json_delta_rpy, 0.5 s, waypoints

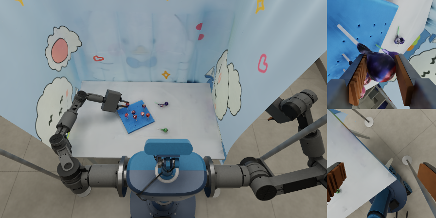R 300 -494 382, 30 1 -95, -67 -71 -22, 68. L 522 256 95, 14 -81 -57, 63 -38 68, 25. Camera -174 26 1229, 50 -2 -86, 0 -100 2

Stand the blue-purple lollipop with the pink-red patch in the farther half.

{"right": {"position": {"x": 0.1, "y": 0.0, "z": 0.0}}, "left": {"position": {"x": -0.9, "y": -6.1, "z": -0.8}, "rotation": {"roll": 0.1, "pitch": 0.2, "yaw": 0.4}, "grip": 0.16}}
